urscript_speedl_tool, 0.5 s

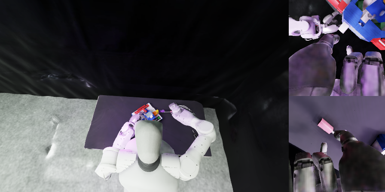R 318 1267 623, 16 98 10, 2 10 -100, 30, tips -39 -75 199, -36 -111 197, -18 -75 99, 1 -78 91, 19 -87 80. L 41 1165 503, 83 49 28, -30 -3 95, 30, tips -44 77 197, -42 114 197, -17 75 101, 3 76 93, 21 82 84. Camera 1324, 2 85 53, 100 -2 0

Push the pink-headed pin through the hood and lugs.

speedl(in_tool([-0.013, -0.004, 0.003, -0.06, 0.31, -0.02]), a=5) # right
rq_move(167) # right
set_thumb([0.000, 0.000, 0.000]) # right
set_index([0.000, 0.000, 0.000]) # right
set_middle([0.000, 0.000, 0.000]) # right
set_ring([0.000, 0.000, 0.000]) # right
set_little([0.000, 0.000, 0.000]) # right
speedl(in_tool([0.000, 0.000, 0.000, 0.00, 0.00, 0.00]), a=5) # left
rq_move(167) # left
set_thumb([0.000, 0.000, 0.000]) # left
set_index([0.000, 0.000, 0.000]) # left
set_middle([0.000, 0.000, 0.000]) # left
set_ring([0.000, 0.000, 0.000]) # left
set_little([0.000, 0.000, 0.000]) # left
